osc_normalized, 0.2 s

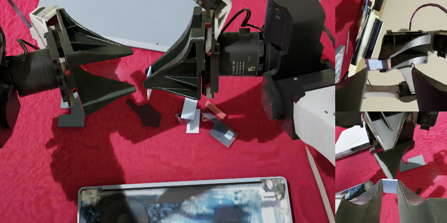R 416 45 150, 5 100 -8, 91 -8 -41, 20. L 425 86 151, 33 -94 -14, 37 -1 93, 65. Camera 158 12 702, 35 2 -94, 1 -100 -2

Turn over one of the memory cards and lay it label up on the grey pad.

[-0.004, 0.001, -0.003, 0.000, 0.006, -0.002, 0.84, 0.000, 0.000, 0.000, -0.001, -0.013, 0.008, -0.53]
